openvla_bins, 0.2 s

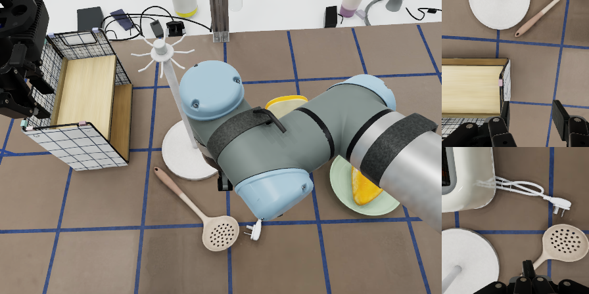R 12 53 617, 7 41 91, 3 91 -41, 0. L -303 -78 491, 6 42 90, 10 90 -43, 48. Camera 803, -6 -42 -90

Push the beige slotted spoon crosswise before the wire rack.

123 132 133 129 132 138 1 127 128 127 128 130 132 140
